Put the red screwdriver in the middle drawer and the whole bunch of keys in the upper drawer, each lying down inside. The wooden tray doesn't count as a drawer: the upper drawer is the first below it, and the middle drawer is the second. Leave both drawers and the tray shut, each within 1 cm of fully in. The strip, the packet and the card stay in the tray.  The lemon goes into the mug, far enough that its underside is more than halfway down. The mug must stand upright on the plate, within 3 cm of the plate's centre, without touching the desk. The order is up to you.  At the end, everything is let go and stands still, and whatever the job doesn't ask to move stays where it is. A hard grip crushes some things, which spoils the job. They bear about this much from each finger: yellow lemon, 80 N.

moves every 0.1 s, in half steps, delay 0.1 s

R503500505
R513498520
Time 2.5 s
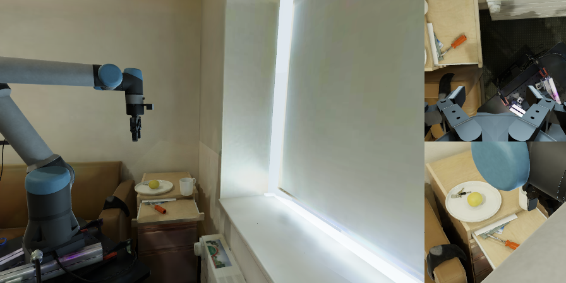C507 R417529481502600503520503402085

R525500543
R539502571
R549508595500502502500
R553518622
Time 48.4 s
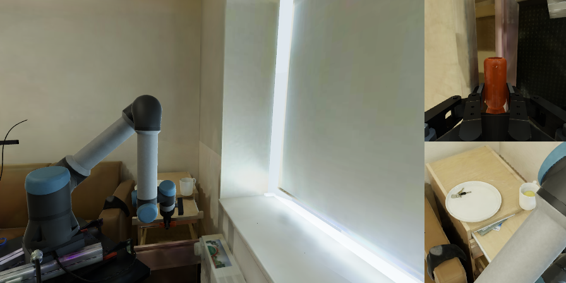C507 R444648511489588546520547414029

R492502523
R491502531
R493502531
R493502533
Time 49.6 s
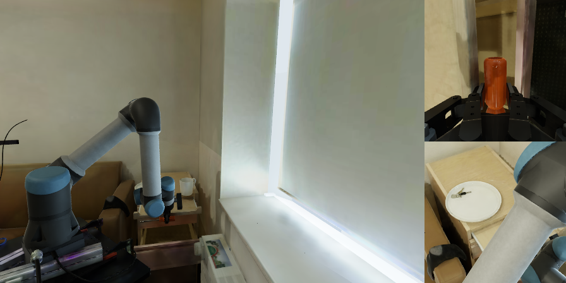C507 R440647526489588546521547414029

R491502531
R491504533
R494504521
R494504521
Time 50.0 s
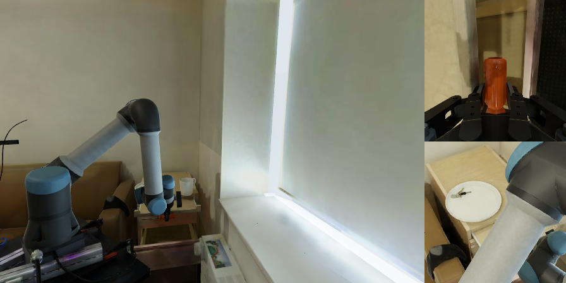C507 R439647531489588546521547414029

R492502523
R491502531
R491502531
R491504531
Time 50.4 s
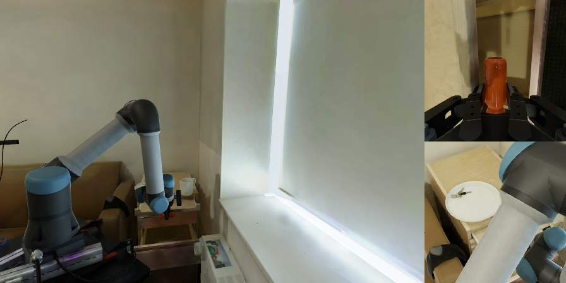C507 R438647536489588546521547414029

R491504531
R491504531
R492502521
R492504521
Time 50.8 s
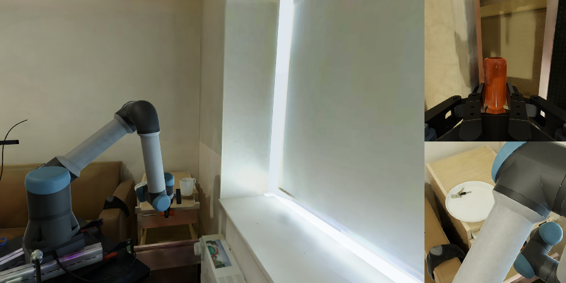C507 R436647542489588546521547414029

R492504523
R491504531
R491502531
R491502531
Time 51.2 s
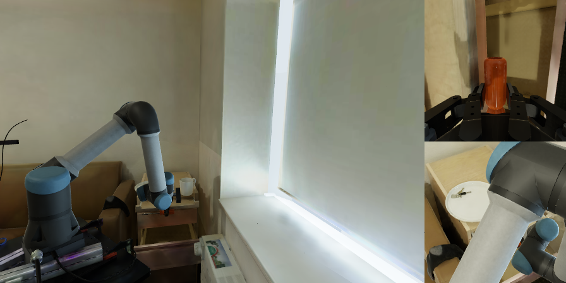C507 R435648547489588546521547414029

R491502531
R491504531
R492504521
R493504519
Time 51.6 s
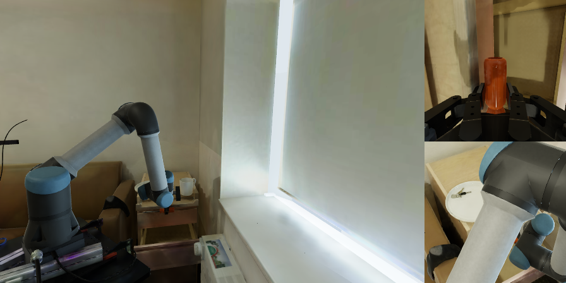C507 R434647552489588546521547414029

R492502523
R491504531
R491504531
R491504531
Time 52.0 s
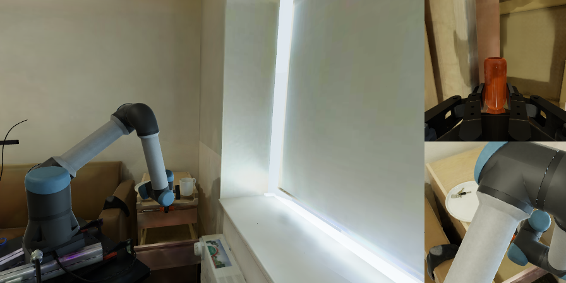C507 R433647557489588546521547414029

R491502531
R491504531
R492504521
R493504517
